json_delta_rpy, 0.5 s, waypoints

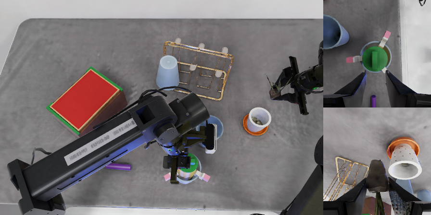R 410 -329 140, 12 47 -88, -99 -5 -16, 31. L 188 -38 210, -4 -25 -97, -100 7 2, 30. Camera 1 -6 864, 44 3 -90, 2 -100 -3

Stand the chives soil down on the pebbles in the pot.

{"right": {"position": {"x": -44.3, "y": 27.4, "z": 19.8}, "rotation": {"roll": 13.0, "pitch": 8.2, "yaw": -8.6}, "grip": 0.26}, "left": {"position": {"x": 0.0, "y": -0.3, "z": -0.8}, "rotation": {"roll": 0.4, "pitch": 0.2, "yaw": -0.3}}}
